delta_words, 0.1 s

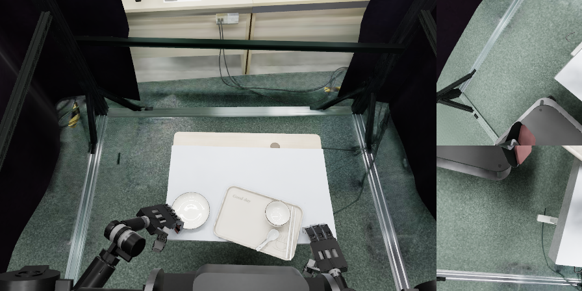R 401 1484 257, -72 65 27, 64 46 61, 117, tips -37 85 167, 67 209 226, 66 237 201, 64 256 169. L -262 1414 322, 53 62 -57, 23 -76 -61, 117, tips -32 -92 163, 54 -216 211, 44 -243 186, 48 -261 153. Camera 1524, 0 87 49, 100 0 0

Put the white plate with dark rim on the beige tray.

R right 0 tipaway 0 close 1t500500500i500500500m500500500r499500500 L right 16 up 1 away 13 tipaway 0 open 1t500500500i500500500m501500500
